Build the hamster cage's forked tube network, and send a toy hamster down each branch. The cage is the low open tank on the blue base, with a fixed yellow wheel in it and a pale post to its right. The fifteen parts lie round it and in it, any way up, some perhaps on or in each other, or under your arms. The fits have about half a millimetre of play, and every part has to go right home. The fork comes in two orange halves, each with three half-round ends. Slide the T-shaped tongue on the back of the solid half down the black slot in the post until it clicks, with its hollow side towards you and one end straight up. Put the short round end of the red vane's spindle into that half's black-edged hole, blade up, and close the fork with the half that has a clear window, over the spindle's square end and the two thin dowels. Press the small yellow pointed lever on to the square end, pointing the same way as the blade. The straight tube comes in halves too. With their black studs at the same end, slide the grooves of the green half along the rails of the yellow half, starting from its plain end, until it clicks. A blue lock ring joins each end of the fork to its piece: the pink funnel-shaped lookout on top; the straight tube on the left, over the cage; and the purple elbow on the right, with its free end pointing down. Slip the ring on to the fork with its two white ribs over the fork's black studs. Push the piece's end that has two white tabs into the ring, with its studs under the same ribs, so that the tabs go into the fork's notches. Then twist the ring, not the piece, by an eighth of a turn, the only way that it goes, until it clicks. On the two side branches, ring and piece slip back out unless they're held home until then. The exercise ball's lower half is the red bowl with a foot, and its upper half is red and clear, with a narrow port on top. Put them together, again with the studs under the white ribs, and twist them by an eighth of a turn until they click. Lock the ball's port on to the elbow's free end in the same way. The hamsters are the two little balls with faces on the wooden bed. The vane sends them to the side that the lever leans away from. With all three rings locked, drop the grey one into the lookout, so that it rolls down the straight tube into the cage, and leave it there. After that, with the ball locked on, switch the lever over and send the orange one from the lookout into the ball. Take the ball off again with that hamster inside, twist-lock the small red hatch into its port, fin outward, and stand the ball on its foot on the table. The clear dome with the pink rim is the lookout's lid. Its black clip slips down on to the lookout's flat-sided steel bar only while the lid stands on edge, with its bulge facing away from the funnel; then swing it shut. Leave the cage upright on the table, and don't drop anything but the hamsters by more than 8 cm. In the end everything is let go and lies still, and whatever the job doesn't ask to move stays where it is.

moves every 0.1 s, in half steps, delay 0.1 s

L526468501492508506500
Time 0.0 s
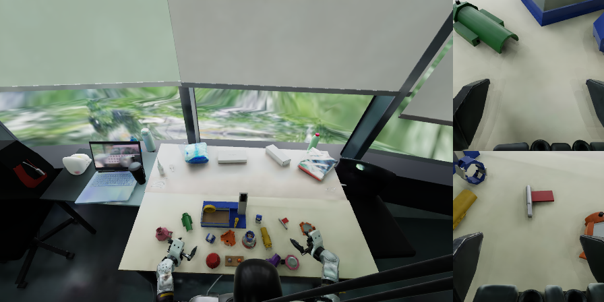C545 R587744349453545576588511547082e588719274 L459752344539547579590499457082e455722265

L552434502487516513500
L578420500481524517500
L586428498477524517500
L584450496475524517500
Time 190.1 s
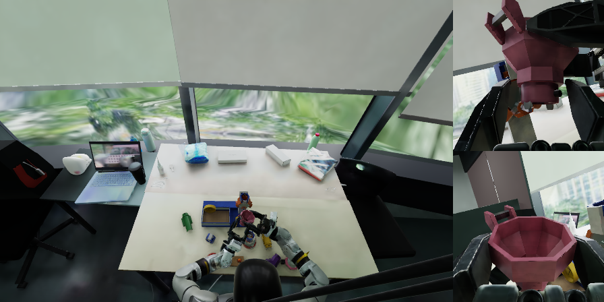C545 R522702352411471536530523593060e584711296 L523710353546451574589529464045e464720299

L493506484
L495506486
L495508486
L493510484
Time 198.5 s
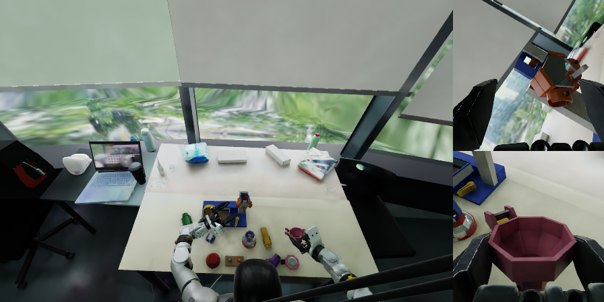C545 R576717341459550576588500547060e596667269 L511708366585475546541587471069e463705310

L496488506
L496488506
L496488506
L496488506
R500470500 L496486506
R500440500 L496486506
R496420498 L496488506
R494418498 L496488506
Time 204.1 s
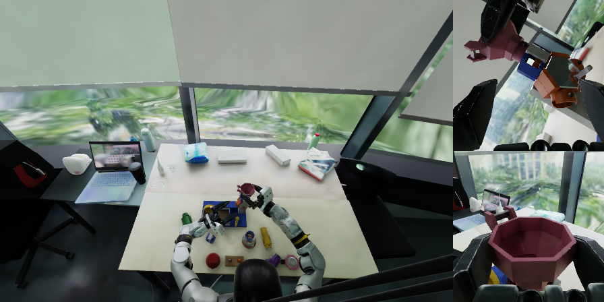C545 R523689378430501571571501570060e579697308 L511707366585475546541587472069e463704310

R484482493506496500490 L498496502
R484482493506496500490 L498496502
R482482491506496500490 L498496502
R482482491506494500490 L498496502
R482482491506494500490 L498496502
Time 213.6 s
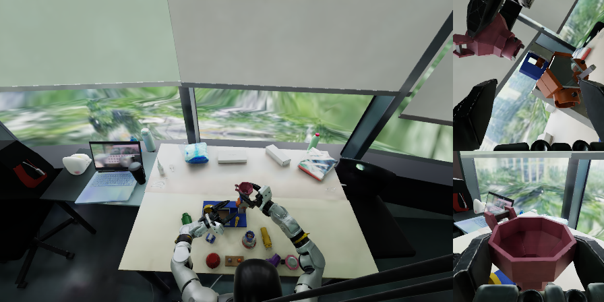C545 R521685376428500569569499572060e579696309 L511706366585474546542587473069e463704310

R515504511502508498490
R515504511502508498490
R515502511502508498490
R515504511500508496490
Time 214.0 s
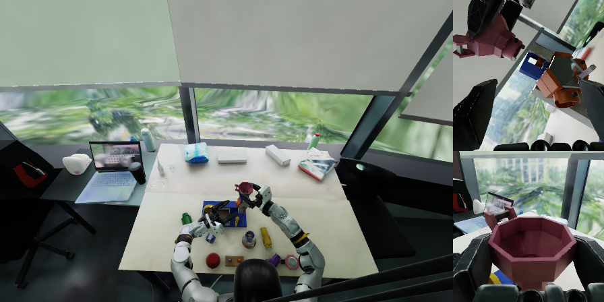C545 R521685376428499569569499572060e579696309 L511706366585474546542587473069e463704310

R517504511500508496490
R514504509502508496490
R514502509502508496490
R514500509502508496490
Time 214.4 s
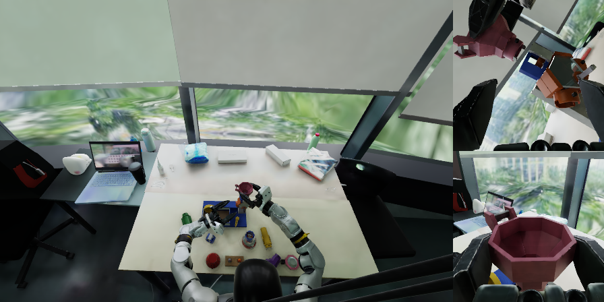C545 R521685376428500569569499572060e579696309 L511706366585474546542587473069e463704310

R514502509502508496490
R514502509502508496490
R514502509502508498490
R517502511502508498490
R517502511502508496490
R517502511502508496490
R517502511502508496490
R517502511502508496490
R517502511502510496490
R517502511502510496490
R517502511502508496490
R515502511502508496490
R517502511502508496490
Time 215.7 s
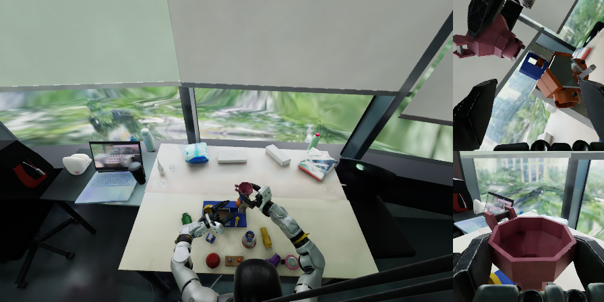C545 R521685376428500569569499572060e579696309 L511706366585474546542587473069e463704310

R517502511502508496490
R515502511502508496490
R517506511502508496490
R517508511502508496490
R515510511502508498490
R517514511500508496490
R517516511500508496490
R515518511502508496490
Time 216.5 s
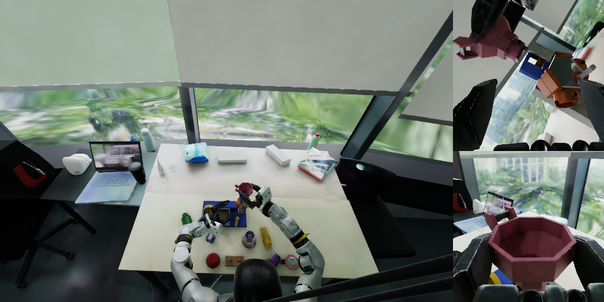C545 R521686376428500569569499572060e579697308 L511706366585474546542587473069e463704310

R517520511502510496490
R515520511502508496490
R514514509502508496490
R512508509502508496490
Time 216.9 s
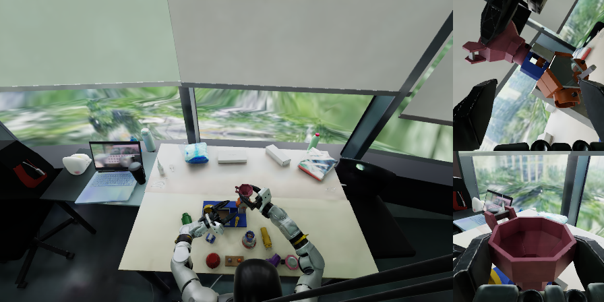C545 R521689377428500570570499572060e579698308 L511706366585474546542587473069e463704310

R514506509502508496490
R514506509502508496490
R512504509502506496490
R512504509502506496490
R514504509502508496490
R514502509502508498490
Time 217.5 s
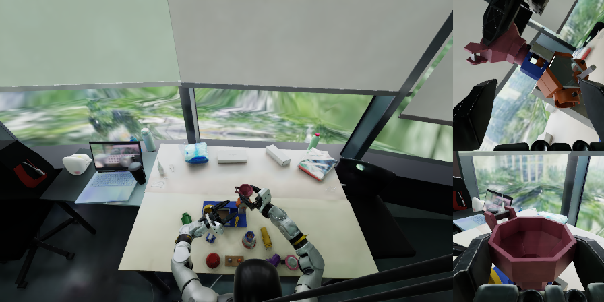C545 R521689377428500570570499572060e579698308 L511706366585474546542587473069e463704310

R512502509502508498490
R514504509502508498490
R514504509502508496490
R514502509502508496490
R512502509502508496490
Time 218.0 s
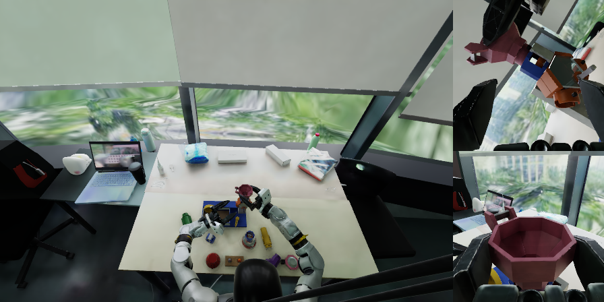C545 R521690377428500570570499572060e579698308 L511706366585474546542587473069e463704310

R514502509502508496490
R514502509502508496490
R512502509502506496490
R514502509502508496490
R515502511502508496490
R514502509502508496490
R514502509502508496490
R512502509502508496490
R512502509502506496490
R514502509502506496490
R514502509502508496490
R514502509502508496490
R514502509502508496490
R514502509502508496490
R514502509502508496490
R514504509502508496490
R515508511502508496490
R515508511502508496490
R515508511502508496490
R514508509500508496490
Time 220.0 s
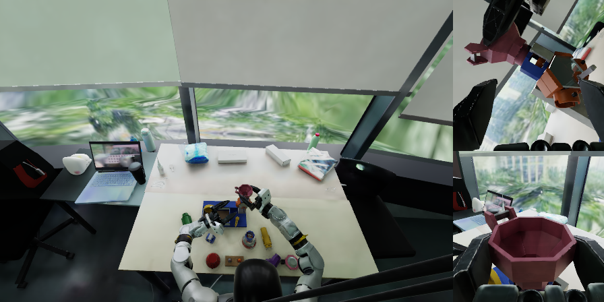C545 R521690377428499570570499572060e579698308 L511706366585474546542587473069e463704310

R514506509500508496490
R514506509500506496490
R514506509500506496490
R514506509500508498490
R515504511502508498490
R514504509502508496490
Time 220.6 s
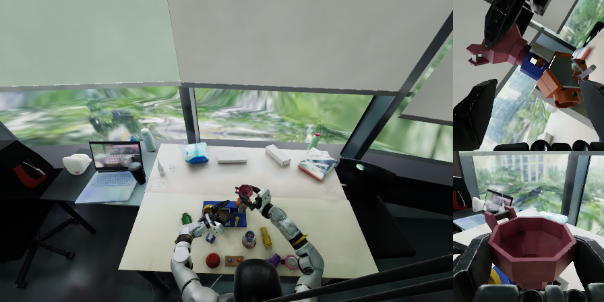C545 R521690377428500570570499572060e579699308 L511706366585474546542587473069e463704310

R514502509502508496490
R514504509502508496490
R514504509502508496490
R514504509502508496490
R514504509500508496490
R514504509500508496490
R514504509500508496490
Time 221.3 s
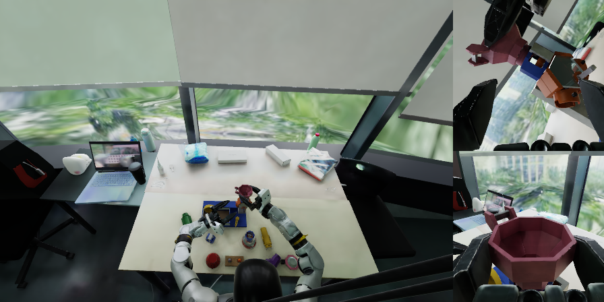C545 R521690377428500570570499572060e579699308 L511706366585474546542587473069e463704310

R514502509502508496490
R514502509502508496490
R512502507502506498490
R510502508502506498490
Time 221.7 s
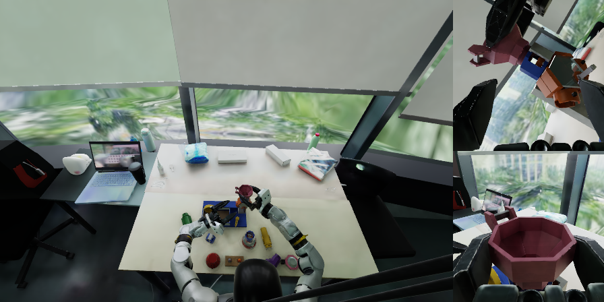C545 R521690377429500570570499571060e579699308 L511706366585474546542587473069e463704310

R510502508502506498490
R512502507502506498490
R510502508502506498490
R510502508
R510502508
R510502508
R510502508
R510502506
R512510507
R512514509498504498490
R512514509
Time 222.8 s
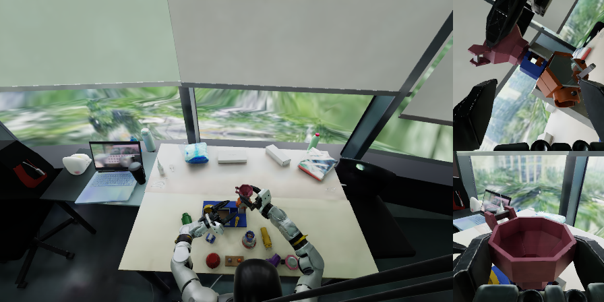C545 R521690377429499570570498571060e579699308 L511706366585474546542587473069e463704310

R512520507496504496490
R512522507496504496490
R512526507496506496490
R512528507494506496490
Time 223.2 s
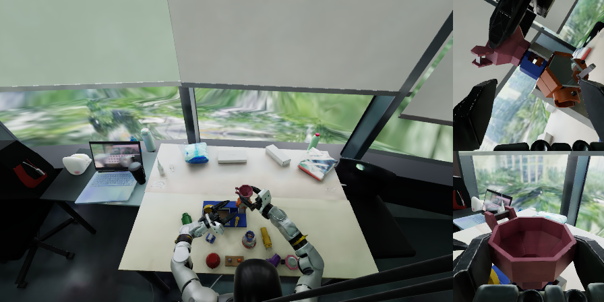C545 R521691377428499570570498572060e579699308 L511706366585474546542587473069e463704310

R512526509494506494490
R512526509494506494490
R512526509494506494490
R512524507494506494490
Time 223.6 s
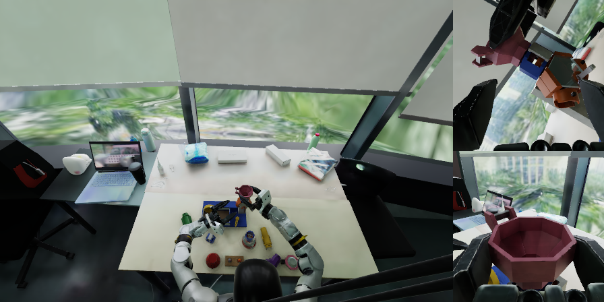C545 R521691377428498569569497572060e579699308 L511706366585474546542587473069e463704310

R512524509492506494490
R512526509492506494490
R512526509492506494490
R512524507494506496490
R512524509494508496490
R512524509494506496490
R512526509492506494490
R514530509492506494490
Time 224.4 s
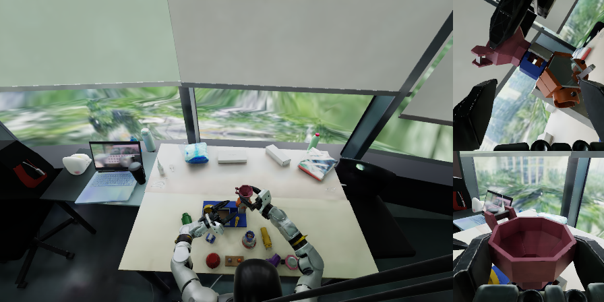C545 R521691377428498569569497572060e579699308 L511706366585474546542587473069e463704310

R514536509490508492490
R514538509488508493490
R514544509488508493490
R514542509488508493490
R514542509488508493490
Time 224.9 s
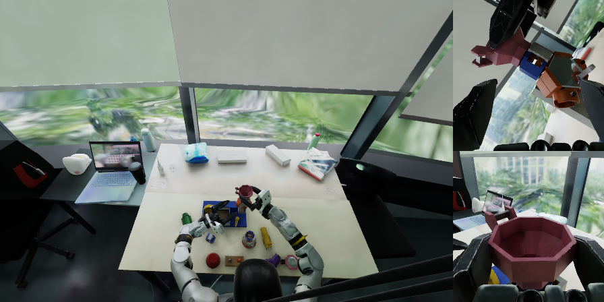C545 R521691377428498569569497572060e579699308 L511706366585474546542587473069e463704310

R514542509488508493490
R514542509488508493490
R514542509488508493490
R514542509488508493490
R514542509488508493490
R514542509488508493490
R514542509488508493490
R514542509488508493490
R510538506488504493490
R506536504490502494490
R506536504488502495490
R506536504490504494490
R506538504488504493490
R506536504490504494490
R508538506488504495490
R508536506488504495490
R506536504488504493490
R506536504490504494490
R506536504490504494490
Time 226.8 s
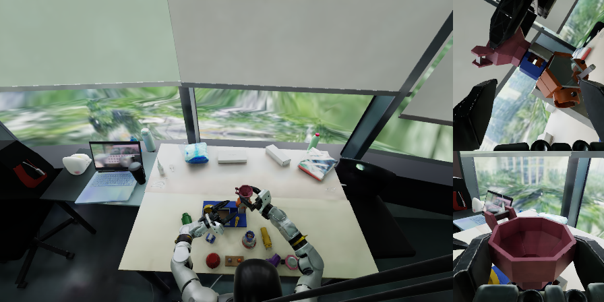C545 R521691377428498569569497572060e579699308 L511706366585474546542587473069e463704310

R508534506490504494490
R506536506488504495490
R506536504488504493490
R504534502490502494490
R500534500490500494490
R502534502490500494490
R502534502490502494490
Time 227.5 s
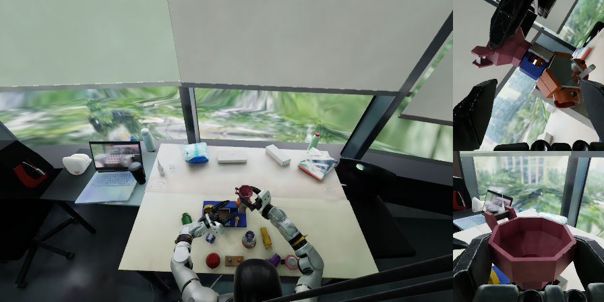C545 R521691377428498569569497572060e579700308 L511706366585474546542587473069e463704310

R502532502490502494490
R502532502490502494490
R504534504490502494490
R504534504490502494490
R504534502490502494490
R502532502490502494490
R502532502490502494490
R504534504490502494490
R502532502490502494490
R500532500490500494490
R500532500490500494490
R502532500490500494490
R500532500490500494490
R500532500490500496490
R502528502490502496490
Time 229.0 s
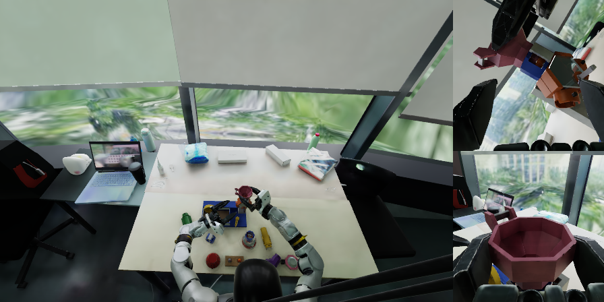C545 R521692377427499569569497573060e579700308 L511706366585474546542587473069e463704310

R502528502490502496490
R502528502490502496490
R502528502492502496490
R502528502492500496490
R502528500490500496490
R500528500490500494490
R500530498490500494490
R500530498490500494490
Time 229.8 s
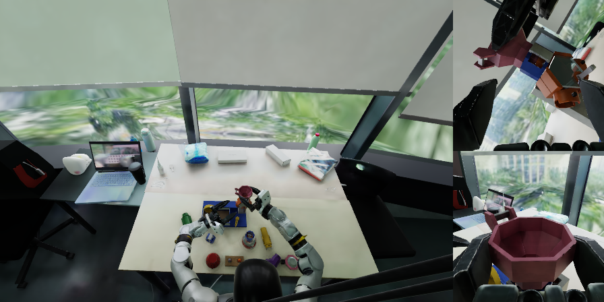C545 R521692377428499569569498572060e579700308 L511706366585474546542587473069e463704310

R500528498490500496490
R500530500490500496490
R500530500490500496490
R500530500490500494490
R502530500490500496490
R500530500490500496490
R500528500490500496490
R502530500490500496490
R502530500490500496490
R500518498494498496490
R498506498496498498490
R498508498496498498517
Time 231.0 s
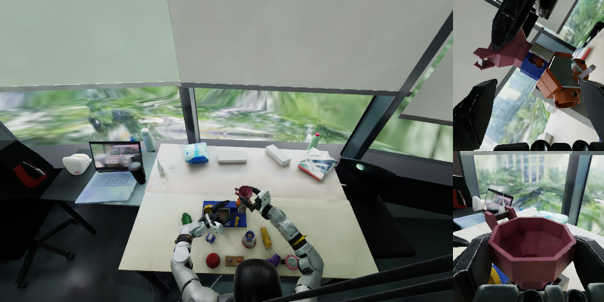C545 R521692377428499569569498572060e579700308 L511706366585474546542587473069e463704310

R498508500496500498517
R500508498498500500514
R498504498
R498502498
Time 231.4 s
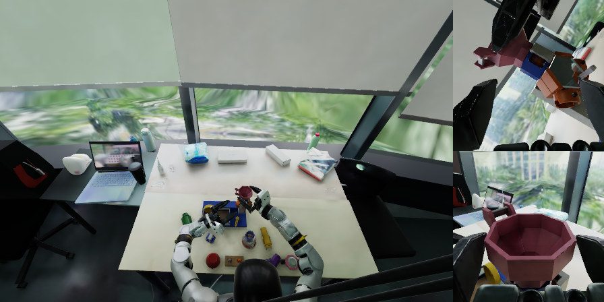C545 R521693377428501569569498572075e579700308 L511706366585474546542587473069e463704310

hold
R496502498
R496502498
R498502498
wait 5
R519502479 L484504493486494497500
R540502458 L467508488472488493500
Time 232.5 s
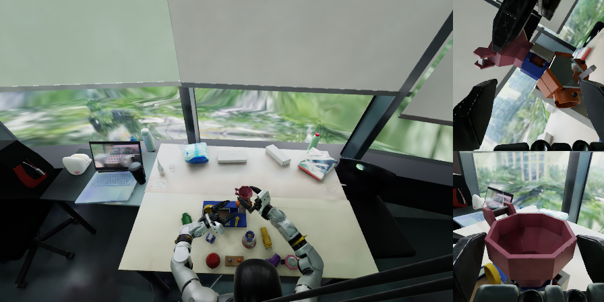C545 R522694376428501569569498572076e580700306 L510706366584474547542586472069e462704309

R537494438502508500474 L463506482461486490500
R521484429506518504474 L473506481459488488500
R499484432510528506486 L469508481459486488500
R487486441512536505500 L465510482459486488500
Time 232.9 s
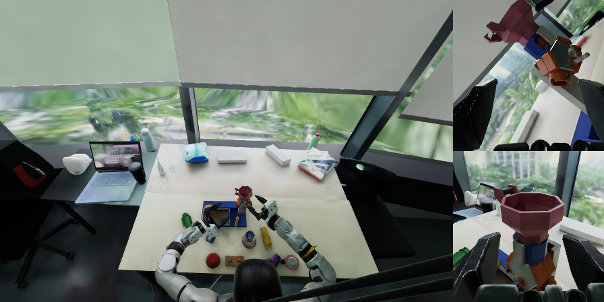C545 R528695367434501575575497566052e587702299 L502708364578482559548578460069e451700301

R482490455512542505500 L463512482459484490500
R484500463512544503500 L463512482459484490500
R487512471510544502500 L463514480457484490500
R491516476510546502500 L463514480457484490500
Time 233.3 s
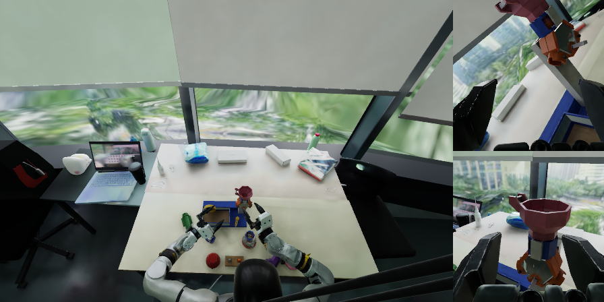C545 R525693359455493589589497545051e585707298 L495709360571494570557564448069e445693293

R491520484510546500500 L461516480457484490500
R492520490512546499500 L461516480459484490500
R490520496512546497500 L459518480459484490500
R490524502510546498500 L459518480459484490500
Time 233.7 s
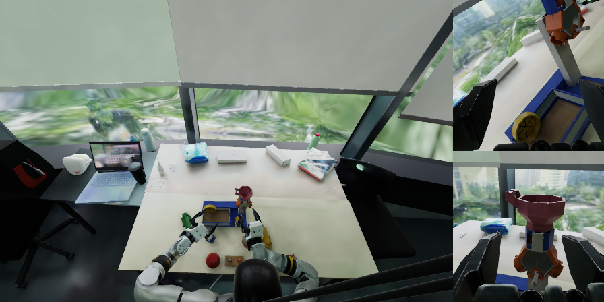C545 R523696357481487597598497519051e575714301 L487711357563508577565548441069e442685287

R490526508510546498500e418538500 L457518480457484490500
R491528512512546497500e416538492 L455520478458484492500
R493530520512548497500 L455520478458482492500
R493530528512548497500 L455520478458482492500
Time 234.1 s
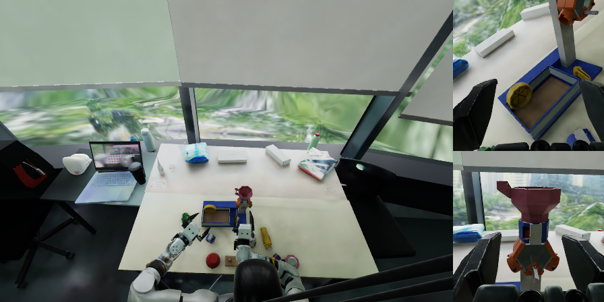C545 R520700359509482598600499491051e560720302 L479713354556524579574530439069e442678281

R491530528510540498500 L459520480462484492500
R491524526510530498500e433502489 L467516484468488492500
R495520522508522498500e443502487 L473512485474490493500
R495510512508514498500 L480508491482492497500
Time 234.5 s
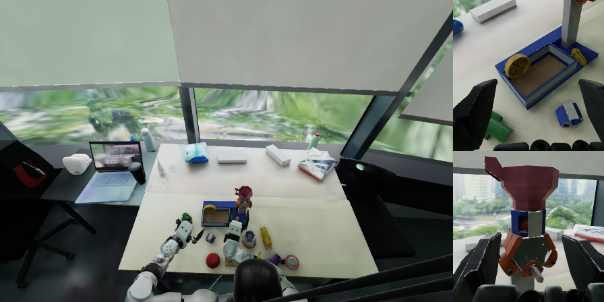C545 R519705365532478592595500467051e548720302 L472715350550538578580513442069e443673277

R496504504506506496500 L482508491484494499500
R492496498 L484508493486496499500
R488492495 L482506491486494499500
R486492495e487508487 L480506493486494499500
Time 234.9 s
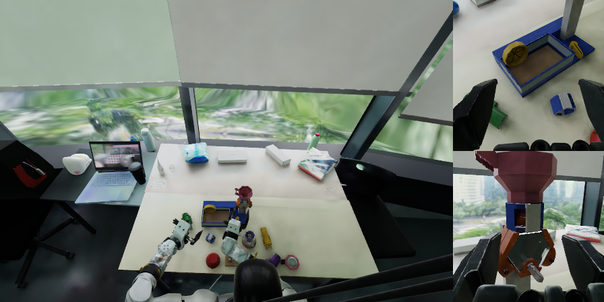C545 R521707367537476590592499462051e544720300 L470716348549545575582505443069e444671276

R486492495e485508485 L478506493486492501500
R488494495 L480506495488494501500
R490492494 L482504497492496502500
R486496493 L488502501
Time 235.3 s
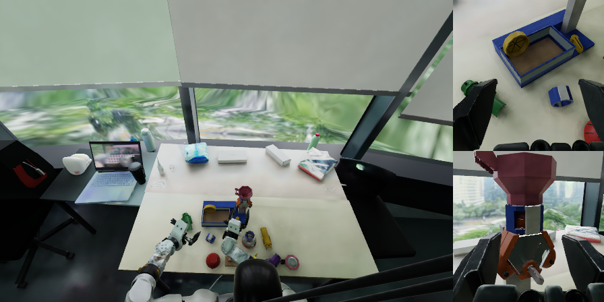C545 R521706367537476589592500461051e543721299 L468717347547549573584500445069e444670275

R486496493 L490500500
R486496493 L490500500
R484494493 L490500500
R484494493 L492502500
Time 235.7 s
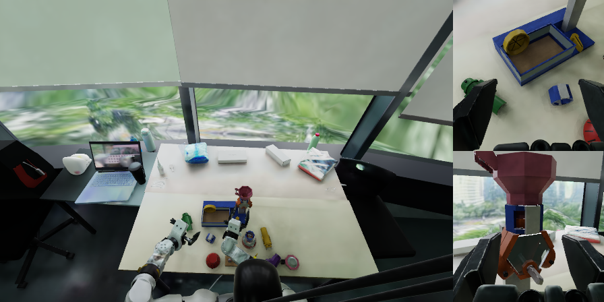C545 R521707367537476589592500461051e543721299 L468717347547550572584499446069e444669275

R486494493 L490502500
R486494493 L490502502
R484494493 L490502500
R486496493 L490502500
R486496493 L492502500
R486496493 L492502500
R486496493 L492502500
R486496493 L492502500
R486494495 L492502500
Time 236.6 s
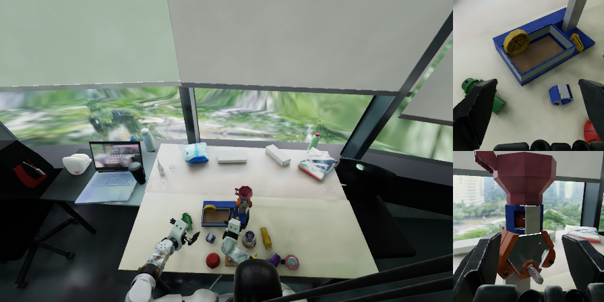C545 R520706367537475590592500462051e543721299 L468717347547550572584499446069e444669275

R490496496 L494502500
R494498498 L496502500
R494498498
R494498498
R496498498
R496498498
R496498498
R496498498
R496498498
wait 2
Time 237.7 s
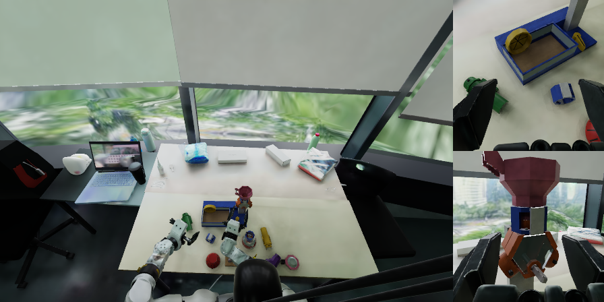C545 R519706366536475590593500463051e542721299 L467717347547551573584500446069e444669275

R505494516
R509490530502500502500
R514490537
R518498531
R515498525
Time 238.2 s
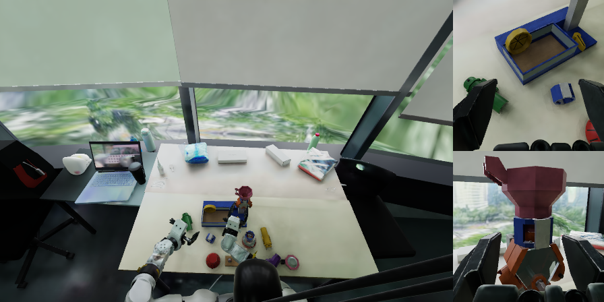C545 R520704370535473590593500464051e542719301 L467717347547551573584500446069e444669275

R513498523
R513498521
R513500519
R513498519
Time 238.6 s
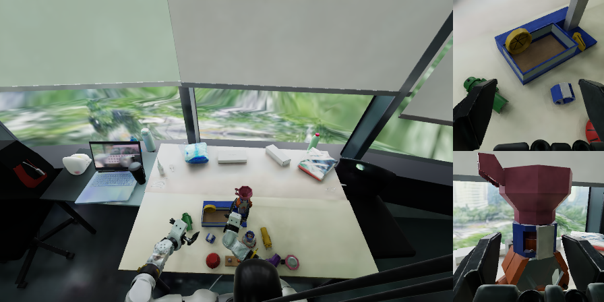C545 R521703373535473590593500464051e542718303 L467717347547551573584500446069e444669275

R513496519
R513498517
R511500512500502502460
R508502508500502502460
